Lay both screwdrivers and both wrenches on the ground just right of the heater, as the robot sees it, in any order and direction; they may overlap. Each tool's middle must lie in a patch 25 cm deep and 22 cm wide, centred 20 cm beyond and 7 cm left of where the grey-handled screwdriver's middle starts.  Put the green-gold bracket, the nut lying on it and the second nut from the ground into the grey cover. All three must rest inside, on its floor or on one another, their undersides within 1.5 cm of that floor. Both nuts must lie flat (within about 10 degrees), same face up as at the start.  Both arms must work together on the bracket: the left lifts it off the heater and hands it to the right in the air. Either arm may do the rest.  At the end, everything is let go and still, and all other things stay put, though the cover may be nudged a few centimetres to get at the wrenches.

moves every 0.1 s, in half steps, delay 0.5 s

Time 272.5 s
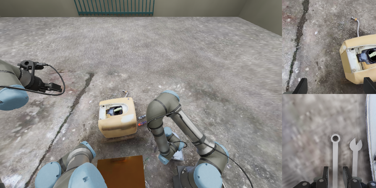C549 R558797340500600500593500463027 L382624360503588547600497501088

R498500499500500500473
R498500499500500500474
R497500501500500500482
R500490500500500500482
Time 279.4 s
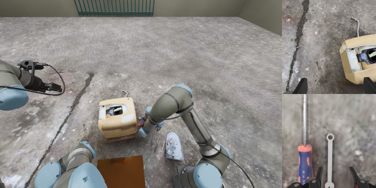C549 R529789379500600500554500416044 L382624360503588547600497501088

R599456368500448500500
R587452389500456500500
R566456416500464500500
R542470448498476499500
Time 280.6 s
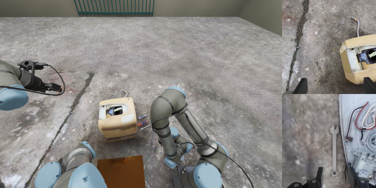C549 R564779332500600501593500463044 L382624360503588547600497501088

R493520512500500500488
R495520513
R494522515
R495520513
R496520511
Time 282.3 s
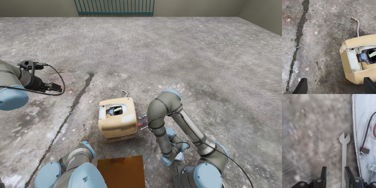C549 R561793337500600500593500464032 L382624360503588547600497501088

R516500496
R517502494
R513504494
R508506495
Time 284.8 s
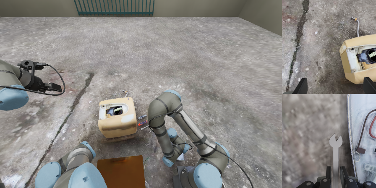C549 R565790335500600500593500464018 L382624360503588547600497501088

R500490500
hold
hold
R494502506500504500490
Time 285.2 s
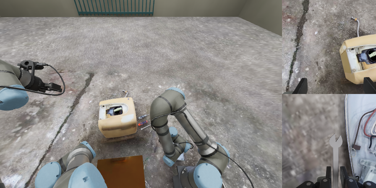C549 R565784335500600500593500464018 L382624360503588547600497501088

R480512523500512500490
R455526548500526500490
R432536571500538500490
R413538588500546500490
R399532601500552500490
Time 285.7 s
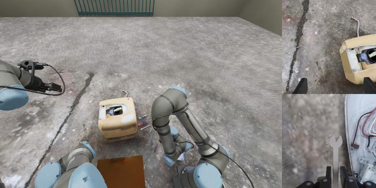C549 R565783335500600500593500463018 L382624360503588547600497501088

R389522609502554501490
R389512609502554501490
R395502603502550501490
R408492589500544500490
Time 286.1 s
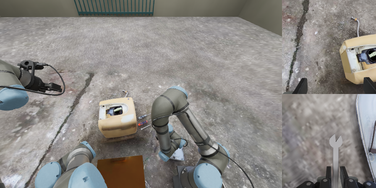C549 R555789347501600500583499444018 L382624360503588547600497501088

R428488571500536500490
R453488544500522500490
R479494520500510500490
R492496505
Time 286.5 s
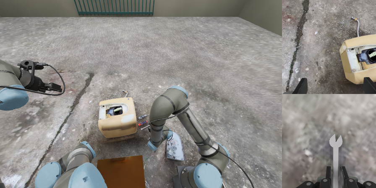C549 R535793366500600500560500420018 L382624360503588547600497501088

R496498502
R497498501
R497498501
hold
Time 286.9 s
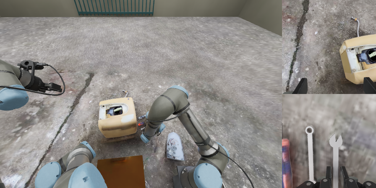C549 R526791375501600500545499411018 L382624360503588547600497501088

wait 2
R500508500
R500518500
R500528500
R500530500
R500520500
R501516498
R501514498
R501512498500500500514
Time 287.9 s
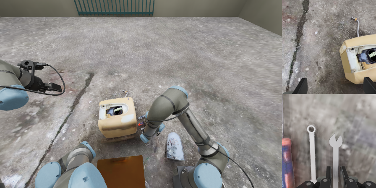C549 R525793376500600500545500411018 L382624360503588547600497501088

R500506500500500500512
R500502500500500500512
R503502499500500500505
R503490499
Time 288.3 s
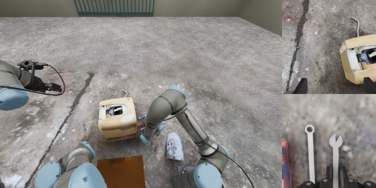C549 R525796376500600500545500411018 L382624360503588547600497501088

R501478498
R500478500
R500478500
R500474500
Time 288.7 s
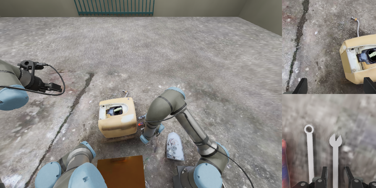C549 R525797376500600500545500411030 L382624360503588547600497501088

R500476500
R500476500
R503474499
R503476499
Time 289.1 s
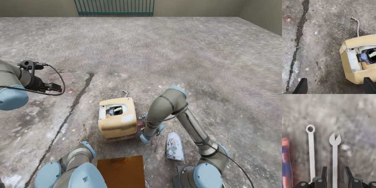C549 R525794376500600500545500411030 L382624360503588547600497501088

R500488500
R500498500
hold
hold
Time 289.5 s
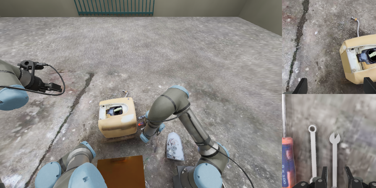C549 R525789376500600500545500411030 L382624360503588547600497501088

R502500501
R504500505500496500500
R507502511500492500500
R511502516500488500500
R516504521500484500500
R521506524500480500500
R524506530501476498500
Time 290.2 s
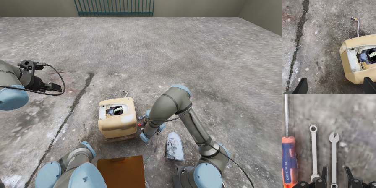C549 R525787376500600500546500411030 L382624360503588547600497501088

R527506532501474498500
R531506537499470497500
R535508539498468499500
R538506541498464499500
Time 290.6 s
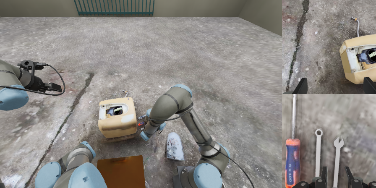C549 R528787379500600500554500416030 L382624360503588547600497501088

R543508542500462500500
R545506545501460498500
R549508547501460498500
R553506548499458497500
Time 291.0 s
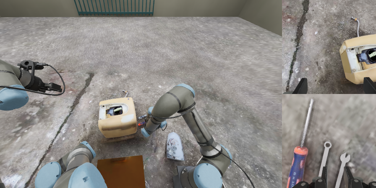C549 R533788386501600501569500428030 L382624360503588547600497501088

R558508548498456499500
R560506547498456499500
R562506548500456500500
R563506547500454500500
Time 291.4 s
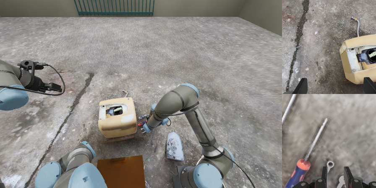C549 R541788395501600502585500447030 L382624360503588547600497501088

R566506546498454499500
R568506542498454499500
R569504541498456499500
R568504538500456500500
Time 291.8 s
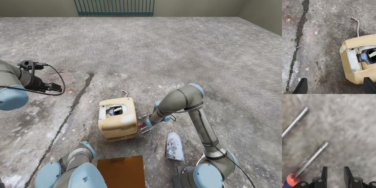C549 R551789404501600502596499473030 L382624360503588547600497501088

R569504536498456499500
R568504533498458499500
R568504531498460499500
R565504527500462500500
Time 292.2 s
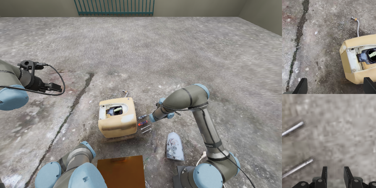C549 R563789412501600502600499502030 L382624360503588547600497501088

R565504524497462501500
R561504522497464501500
R556504519497468501500
R552504514500472500500
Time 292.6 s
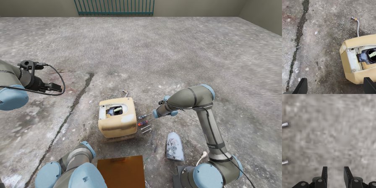C549 R575789419501600501596499529030 L382624360503588547600497501088

R547502514500474500500
R542502511498478499500
R536504510497482501500
R529504506497486501500
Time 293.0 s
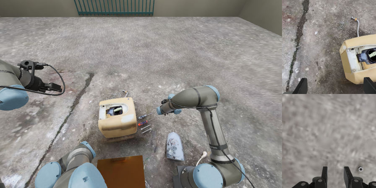C549 R586789423500600501586499551030 L382624360503588547600497501088

R521504503499488502500
R512504500500492500500
R507504500
R503504499
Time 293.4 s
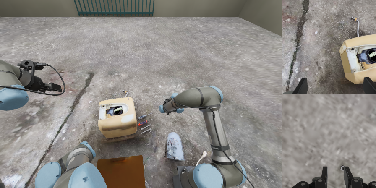C549 R594789426500600500578499563030 L382624360503588547600497501088

R502506497
R502506497
R502504497
hold
